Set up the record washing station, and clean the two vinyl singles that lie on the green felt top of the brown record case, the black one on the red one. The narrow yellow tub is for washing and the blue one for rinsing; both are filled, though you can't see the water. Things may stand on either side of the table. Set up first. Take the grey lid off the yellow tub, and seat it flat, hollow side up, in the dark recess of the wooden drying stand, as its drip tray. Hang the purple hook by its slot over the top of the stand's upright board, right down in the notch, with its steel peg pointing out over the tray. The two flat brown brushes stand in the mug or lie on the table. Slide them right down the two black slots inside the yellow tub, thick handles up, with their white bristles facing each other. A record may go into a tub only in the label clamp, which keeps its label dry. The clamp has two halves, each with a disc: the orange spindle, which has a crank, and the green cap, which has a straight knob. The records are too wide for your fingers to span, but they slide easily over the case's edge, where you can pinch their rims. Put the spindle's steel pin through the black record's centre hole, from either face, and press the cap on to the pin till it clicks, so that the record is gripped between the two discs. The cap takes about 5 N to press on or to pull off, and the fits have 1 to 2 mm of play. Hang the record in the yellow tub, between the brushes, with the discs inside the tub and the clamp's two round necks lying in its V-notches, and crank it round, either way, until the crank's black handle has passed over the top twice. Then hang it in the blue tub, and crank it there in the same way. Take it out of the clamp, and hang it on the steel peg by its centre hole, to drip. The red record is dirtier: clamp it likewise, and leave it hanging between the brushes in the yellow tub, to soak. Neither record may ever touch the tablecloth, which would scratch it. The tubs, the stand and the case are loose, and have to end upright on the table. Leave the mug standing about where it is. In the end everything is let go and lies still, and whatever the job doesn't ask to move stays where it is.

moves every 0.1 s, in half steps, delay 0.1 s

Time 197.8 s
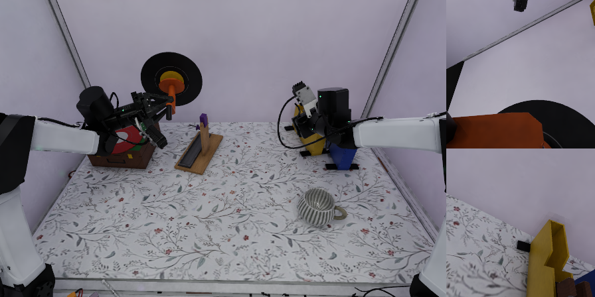C540 R559611423489541590590466527061 L460585402592486537494588547020

R584560508425520536500
R568576502428516532500
R553572498439512527500
R542552499451512525500
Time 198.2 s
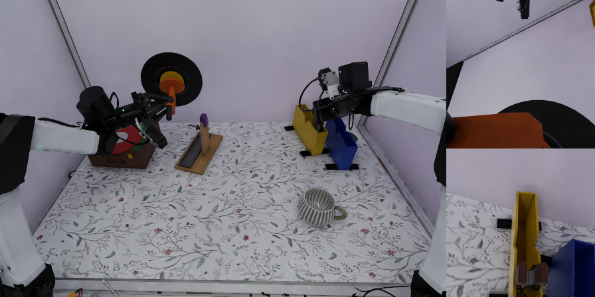C540 R576612430493562578597486520063 L460585403592486537494588547020

R519534492465506520500
R502524486476502515500
R490522481483498512500
R486518484487498509500
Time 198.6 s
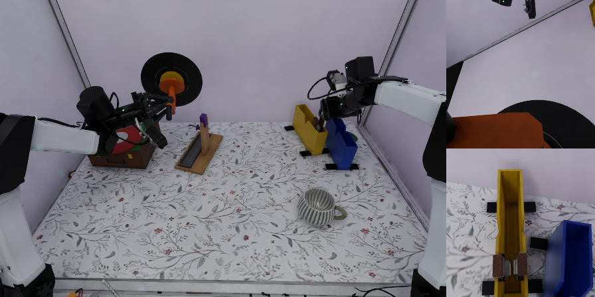C540 R581616431492572569598494516063 L460585403592486537494588547020

R487512490491498507500
R489510493493498507500
R489508495495498506500
R490508497
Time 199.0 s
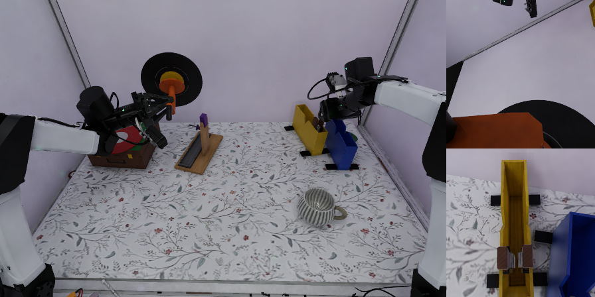C540 R580617430491574567598497517063 L460585403592486537494588547020

R494504499
hold
hold
hold
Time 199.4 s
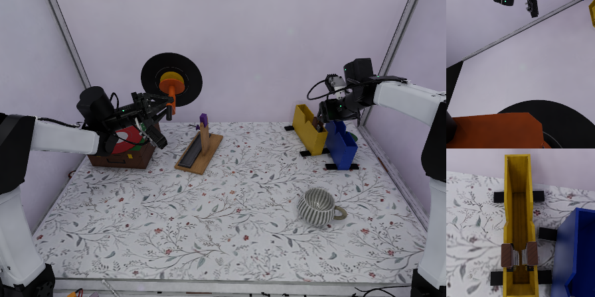C540 R580618430489575566598499517063 L460585402592486537494588547020

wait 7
R494520513504500500500
R489544525
R486568531
R489592529498498500500
R487594525
R487578527
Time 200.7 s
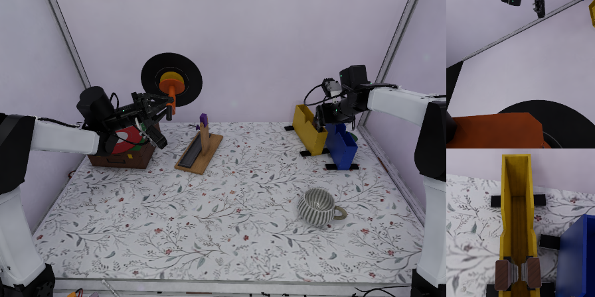C540 R579625434489574567598499517063 L460585402592486537494588547020

R488552521
R486538520
R485524522
R485518524
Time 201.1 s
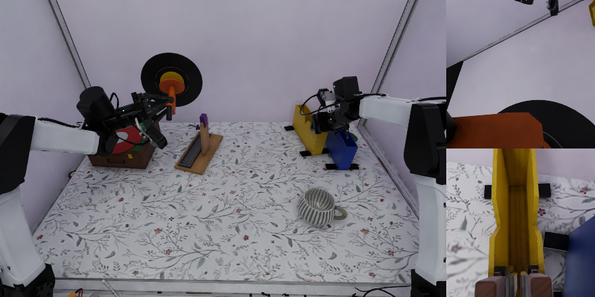C540 R579635437489575565598499517063 L460585402592486537494588547020

R486514520
R486514517
R486512517
R486512519
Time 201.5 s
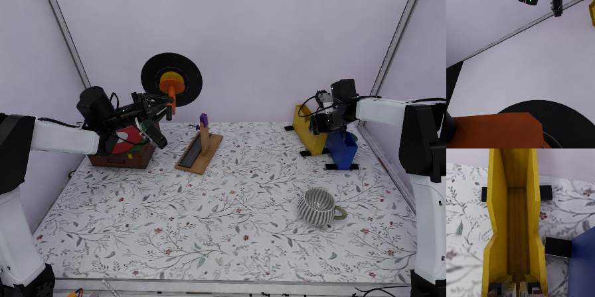C540 R579637439489575565598499517063 L460585402592486537494588547020

R484514518
R484516516
R485512510
R485506508
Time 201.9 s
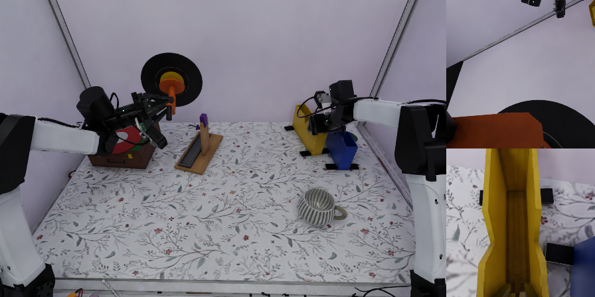C540 R578639442489575565598499517063 L460585402592486537494588547020

R485502504
R485502504
R486504502
R486504502
R488504503
R492504501
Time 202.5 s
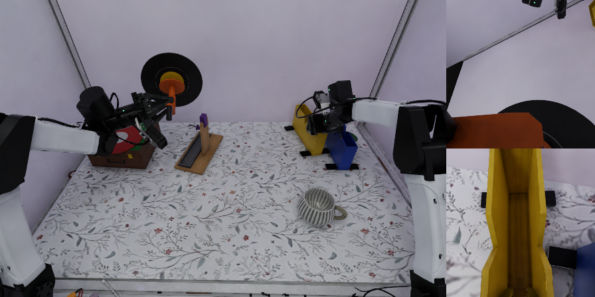C540 R577639442489574566598499518063 L460585402592486537494588547020

hold
hold
hold
hold
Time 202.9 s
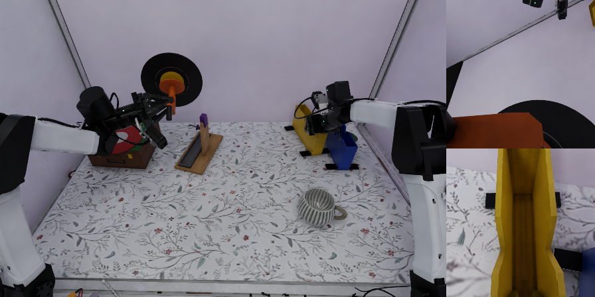C540 R576640442488574566598499519063 L460585402592486537494588547020

hold
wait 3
R502500498498500500484
R502500498498500500484
R502502498498500500489
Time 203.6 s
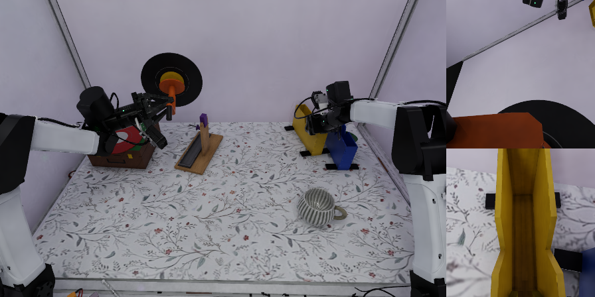C540 R576639442488574566598499519054 L460585402592486537494588547020

hold
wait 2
R502500498500502500492
R502500500500502500492
R502500500500500500495
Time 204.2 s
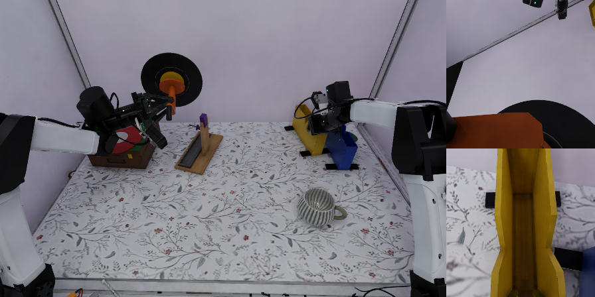C540 R576640442489574566598499518044 L460585402592486537494588547020

hold
hold
hold
R498500500500500500460
R498500500500500500460
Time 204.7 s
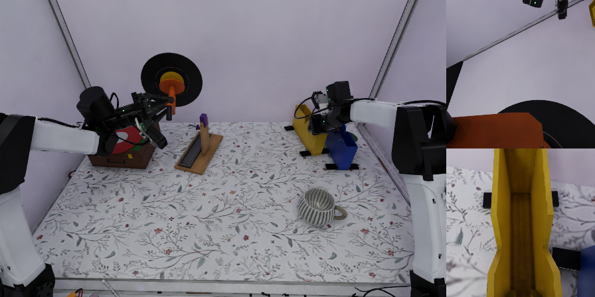C540 R577640442489574566598499518040 L460585402592486537494588547020

R498498500500500500461
R498500500500500502461
R498500500500500502461
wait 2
R494494497
R488488497
R485482494
R481476492
R477470491
R473464491
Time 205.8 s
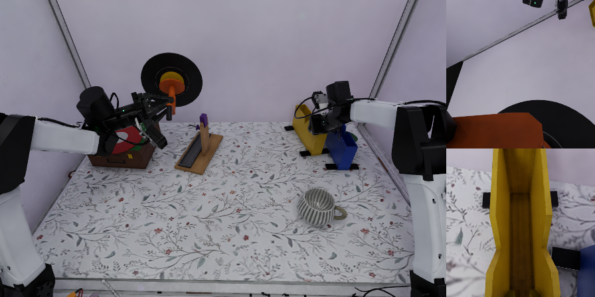C540 R577640442489575566598499518039 L460585402592486537494588547020

R473466491
R477468491
R479468494
R480468496
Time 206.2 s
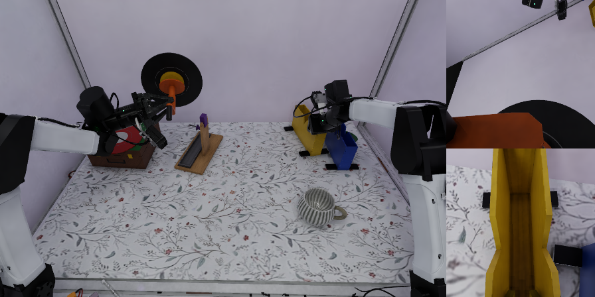C540 R576639442490575565599499517039 L460585402592486537494588547020

R480468496
R480470496
R482470496
R484472496
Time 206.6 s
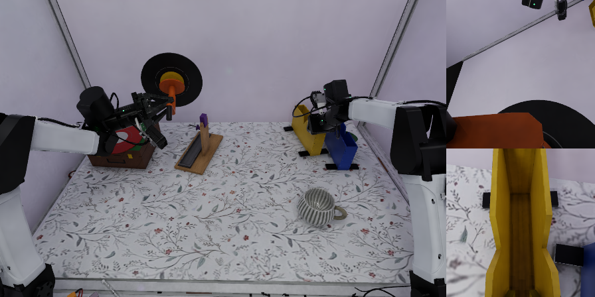C540 R575639441490576565599499517039 L460585402592486537494588547020

R488472497
R492472499
R498474502506498501490
R501478506508498501490
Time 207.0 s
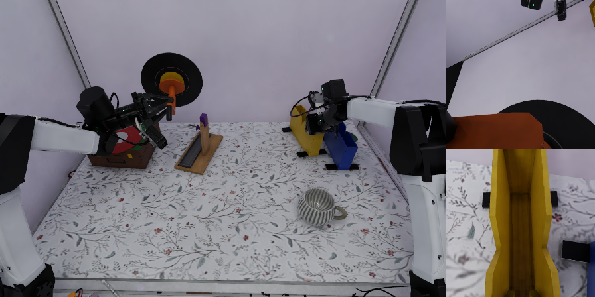C540 R573638440490577563598499517039 L460585402592486537494588547020

R505478511508498501490
R505480513508500501490
R505480513510500499490
R507480513510500499490
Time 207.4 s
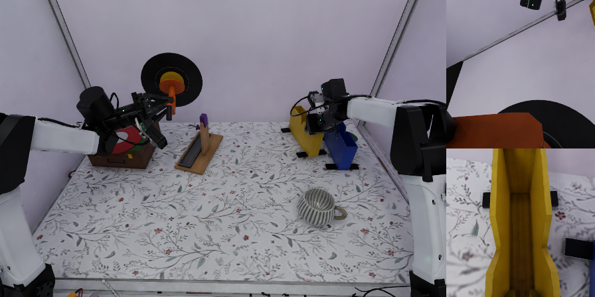C540 R572638439489577562598500518039 L460585402592486537494588547020

R507482513508500499490
R507482513508500499490
R506482515508502499490
R509482513508502499490
R507482513508502499490
R505484513508502499490
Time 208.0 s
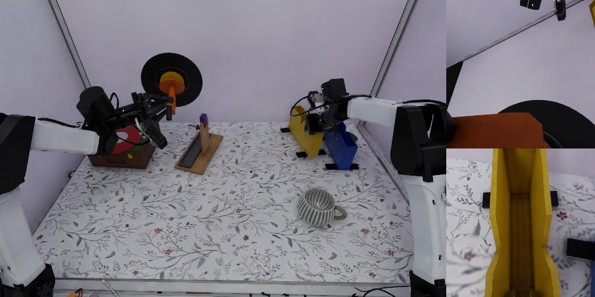C540 R572638439488577563598501518039 L460585402592486537494588547020

R503486510506500499490
R503492506
R504496504
hold
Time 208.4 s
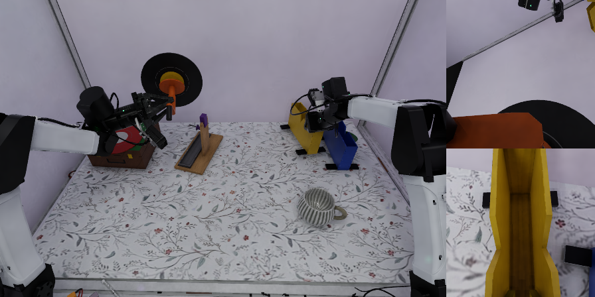C540 R572636440487575565598500519039 L460585402592486537494588547020

hold
R480498482500492498490
R456498463500482500490
R438498445500472500490
R421500433500466500490
R403504433500460502490
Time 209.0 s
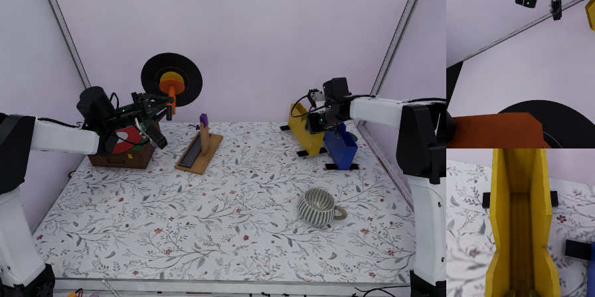C540 R571635436486575565597498523039 L460585402592486537494588547020

R397508432500458504490
R399514430498458504490
R407518429496458504490
R411520429496460502490
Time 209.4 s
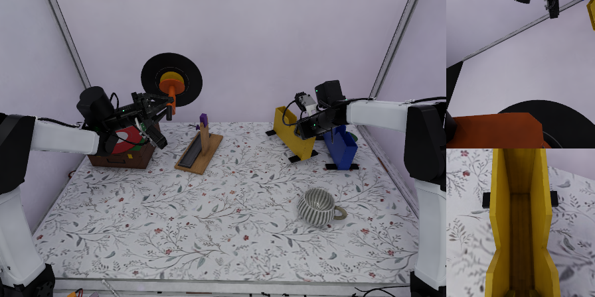C540 R558633427475574563592497540039 L460585402592486537494588547020

R411520429496460504490
R410522427496460504490
R408522425496458504490
R412524426494460503490
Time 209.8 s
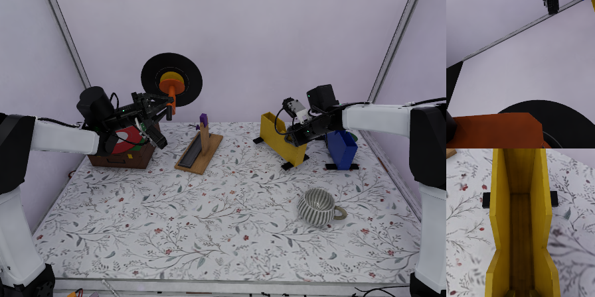C540 R548633418466574558584496554039 L460585402592486537494588547020

R416524428494460503490
R425524433494464503490
R431526436494468503490
R440526441492472503490
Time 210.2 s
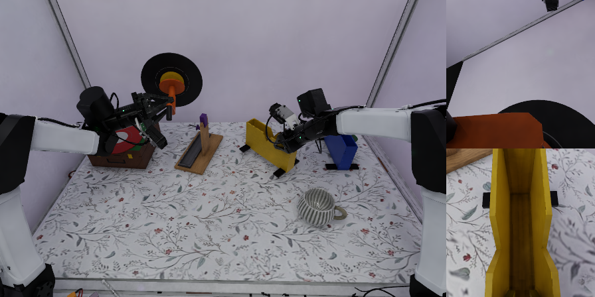C540 R538633410458574553575495566039 L460585402592486537494588547020

R446526446491474505490
R455526455491478505490
R463528457489480505490
R468530462490484503490
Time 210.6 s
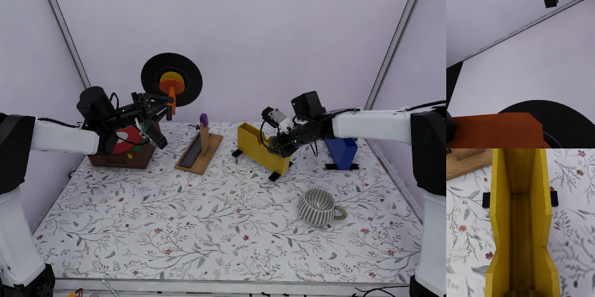C540 R532633406454573550569495572039 L460585402592486537494588547020

R468534462490484503490
R472540465490486503490
R474544465490486503490
R477546469489488505490
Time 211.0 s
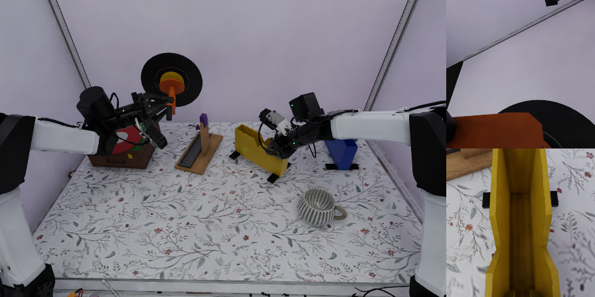C540 R531634405453573549567494574039 L460585402592486537494588547020

R479546471489490505490
R479548473489490505490
R479546473487490505490
R479544473487490505490
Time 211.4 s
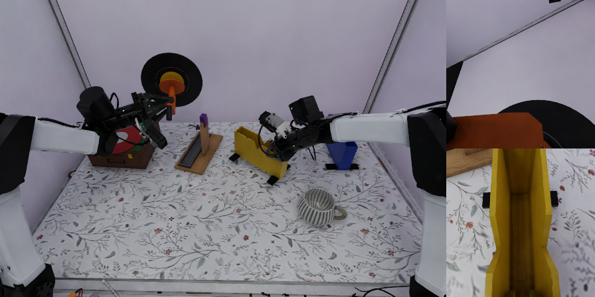C540 R531635404452573549567494574039 L460585402592486537494588547020

R479544473487490505490
R479544471488490503490
R479546471486490502490
R481544470486490502490
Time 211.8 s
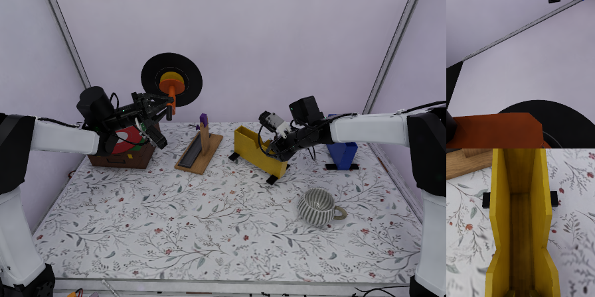C540 R531635405452572550567493574039 L460585402592486537494588547020

R481542472486490502490
R486538478488492501490
R491532487490496499490
R498528496492498499490
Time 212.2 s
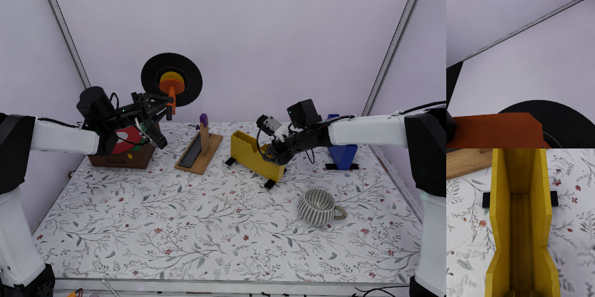C540 R528637401448573545563497577039 L460585402592486537494588547020

R504520498
R506510501
R506502501
R506504501
